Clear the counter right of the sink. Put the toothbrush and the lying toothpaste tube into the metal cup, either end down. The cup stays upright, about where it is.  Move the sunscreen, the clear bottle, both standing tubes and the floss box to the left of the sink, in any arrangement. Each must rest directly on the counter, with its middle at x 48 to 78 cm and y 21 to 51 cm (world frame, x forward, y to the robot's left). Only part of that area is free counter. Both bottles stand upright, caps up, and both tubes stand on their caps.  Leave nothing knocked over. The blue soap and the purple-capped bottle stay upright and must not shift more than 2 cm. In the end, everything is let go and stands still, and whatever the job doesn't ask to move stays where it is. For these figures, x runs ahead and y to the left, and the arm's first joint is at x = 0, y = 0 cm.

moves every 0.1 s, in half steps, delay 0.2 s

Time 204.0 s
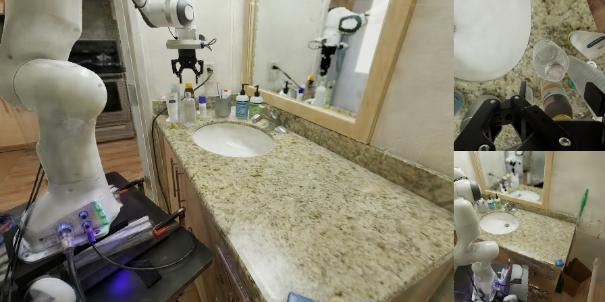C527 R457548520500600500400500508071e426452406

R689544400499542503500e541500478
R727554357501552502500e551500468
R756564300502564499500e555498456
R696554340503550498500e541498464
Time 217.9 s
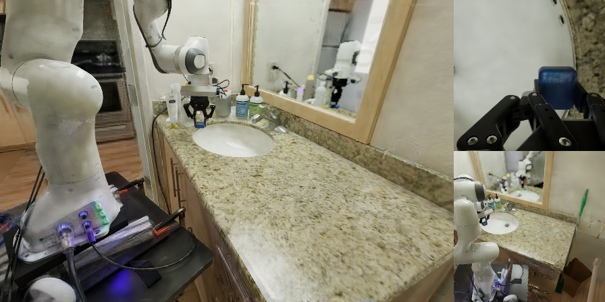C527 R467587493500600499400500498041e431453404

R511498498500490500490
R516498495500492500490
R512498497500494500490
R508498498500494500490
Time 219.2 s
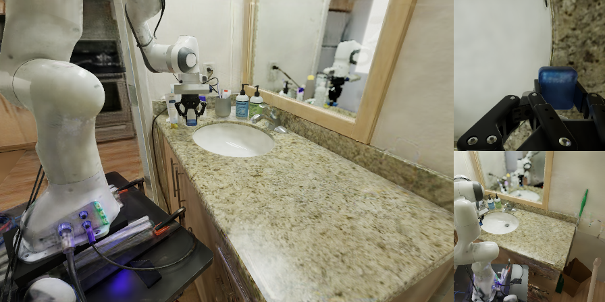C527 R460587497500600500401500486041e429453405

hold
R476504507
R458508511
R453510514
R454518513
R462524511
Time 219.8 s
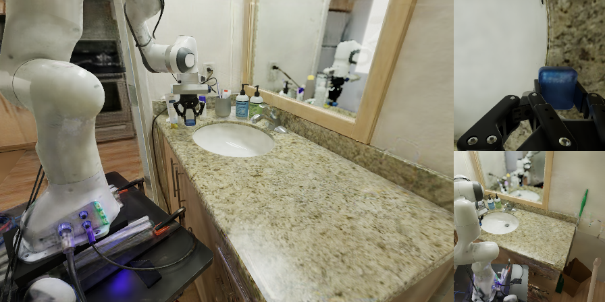C527 R457587497499600500401499485041e429453406

R471526510
R477526509
R483522507
R488522507
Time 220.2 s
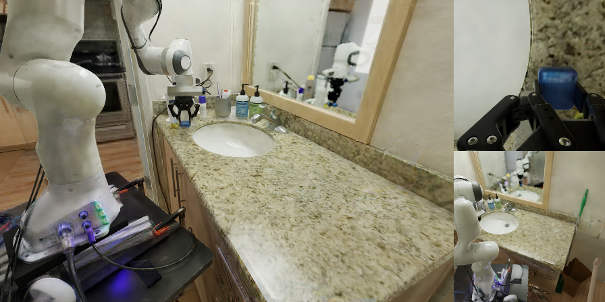C527 R452590499499600499401499485041e428454408

R492520507
R496522505
R496522505
R498516504
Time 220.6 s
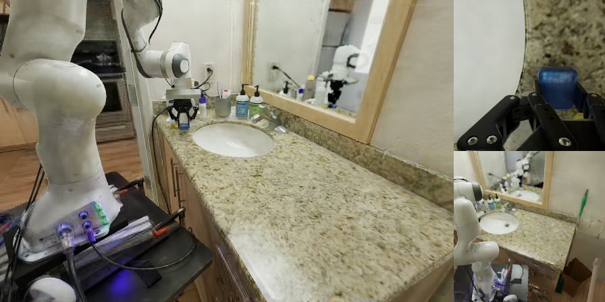C527 R450593499499600499401499485041e428455409

R498512504
R498506504
R498502504
R498502504
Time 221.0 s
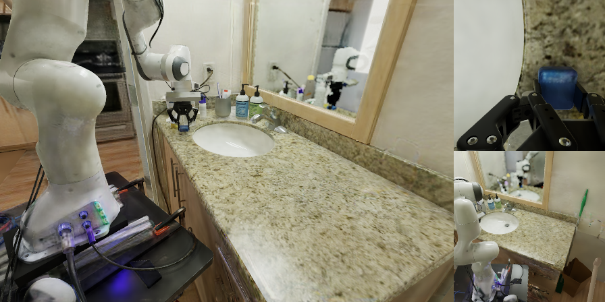C527 R450595499499600499401499485041e429456411

R498502504
R499502503
hold
hold
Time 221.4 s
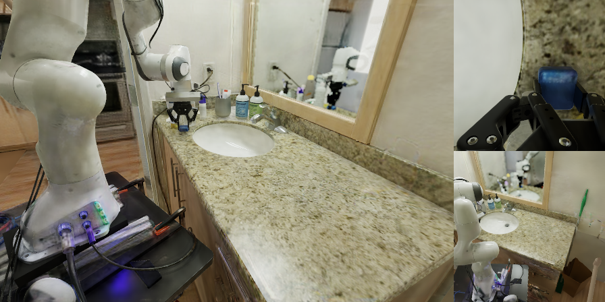C527 R450595500499600499401499486041e429456411

R502500496
R502500496
hold
hold
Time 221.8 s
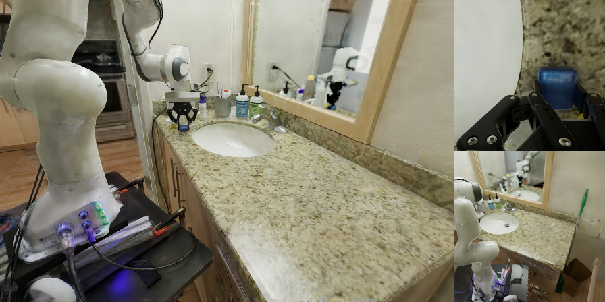C527 R450595500500600500401500486041e428456411

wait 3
R499498498500500500520
R499498498500500500520
R499498498500500500520
R499498498500500500513
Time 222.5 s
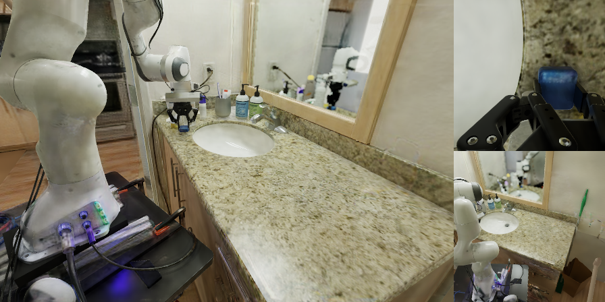C527 R450596500500600500401500487044e428456411

R499498498500500500505
hold
hold
hold
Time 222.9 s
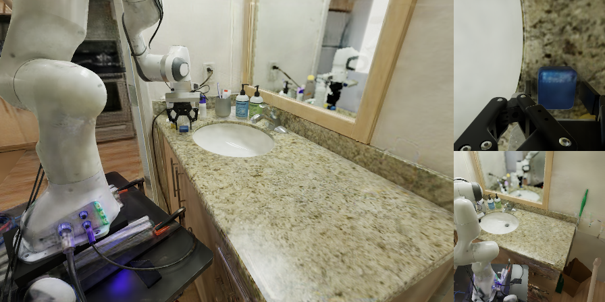C527 R450596500500600500401500487061e428456411

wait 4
R500478500
R500460500
R500424493
R500396481
R505380457497500502528
R509376437498500504528
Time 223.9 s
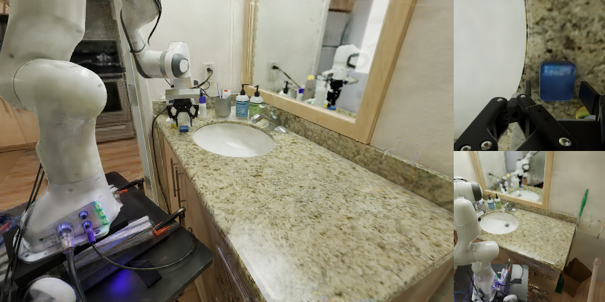C527 R451590500501600501401501487061e427454408

R505412441499498505525
R501450455499498505516
R495484473499496505508
R491502485497496506500
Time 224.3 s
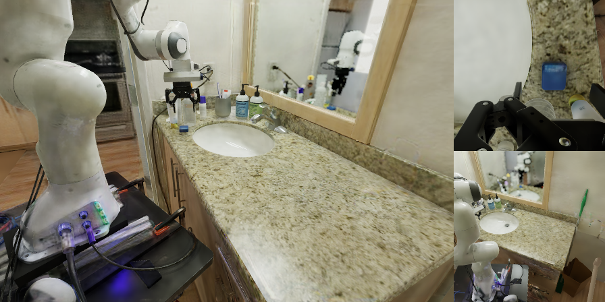C527 R453574495502600501401503488085e422448397

R491508493497496506500
R492506498497498506500
R496502500499498505500
hold
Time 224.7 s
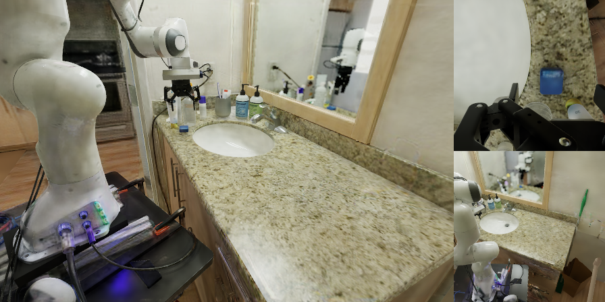C527 R453573492502600501401502487088e421446394

hold
R500500504
R499500505
R500500507
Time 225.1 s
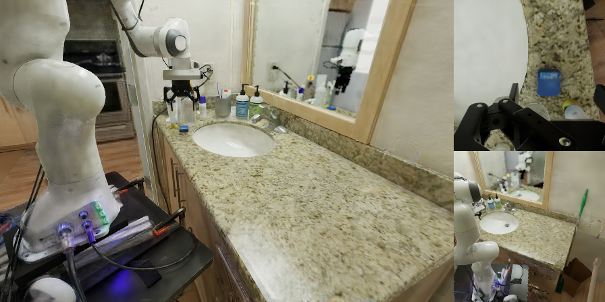C527 R452573492500600500401500486088e421446394

R501500506
R503500505
R502502503
hold
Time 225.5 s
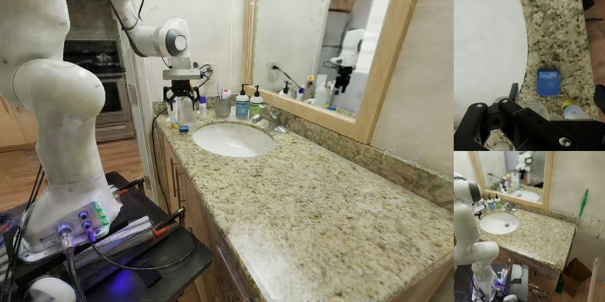C527 R452573492500600500401500486088e421446394

hold
hold
hold
hold
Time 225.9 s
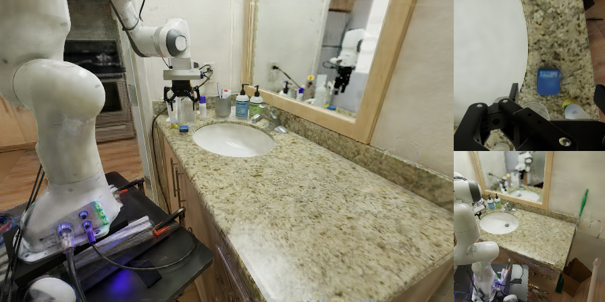C527 R452573492500600500401500486088e421447395

hold
hold
hold
hold
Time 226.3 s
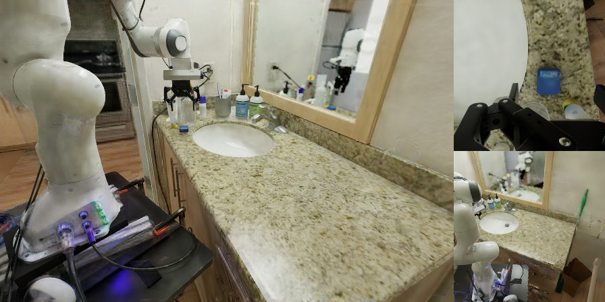C527 R452573492500600500401500486088e421447395

hold
hold
hold
hold
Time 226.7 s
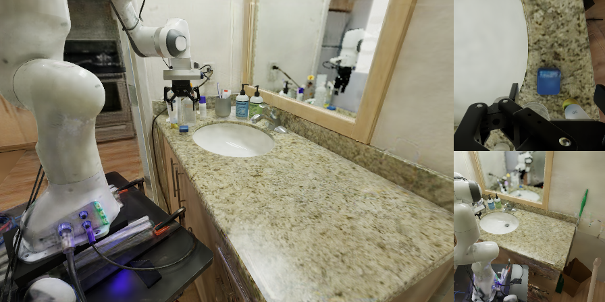C527 R452573492500600500401500486088e421447395

hold
hold
hold
hold
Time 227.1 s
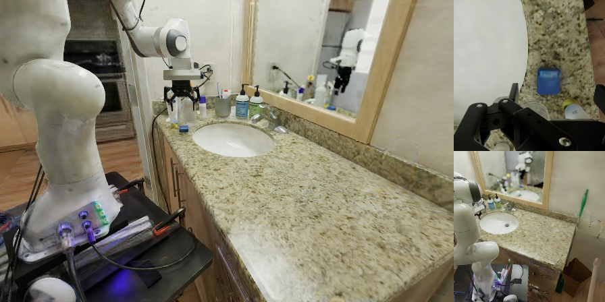C527 R452573492500600500401500486088e421447395

done
